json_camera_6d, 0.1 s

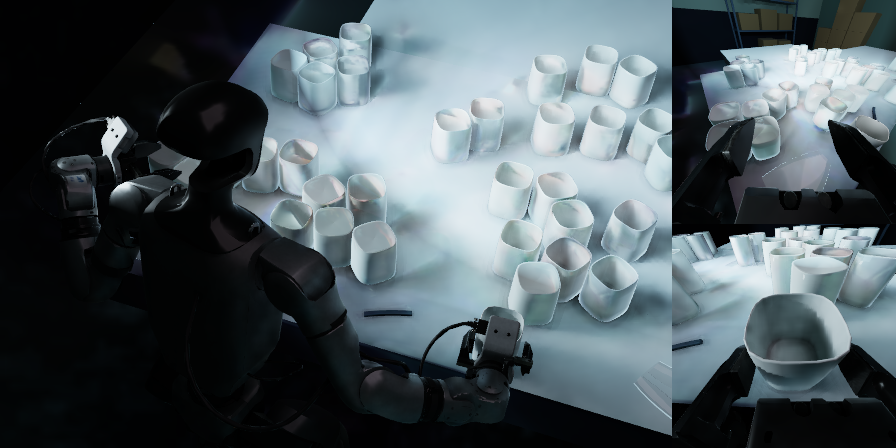R 270 192 1414, 27 -38 88, 96 22 -19, 80. L -301 -113 1503, 82 -20 54, 54 59 -60, 80. Camera 1220, 0 -68 -74
{"right": {"position": [0.270, 0.192, 1.414], "rotation": [0.123, -0.896, -0.427, 0.956, 0.223, -0.193], "gripper": 0.080}, "left": {"position": [-0.301, -0.113, 1.503], "rotation": [0.198, -0.782, -0.591, 0.538, 0.590, -0.602], "gripper": 0.080}}

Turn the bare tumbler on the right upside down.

{"right": {"position": [0.269, 0.192, 1.414], "rotation": [0.123, -0.896, -0.427, 0.956, 0.223, -0.193], "gripper": 0.076}, "left": {"position": [-0.301, -0.113, 1.503], "rotation": [0.198, -0.782, -0.591, 0.538, 0.590, -0.602], "gripper": 0.080}}
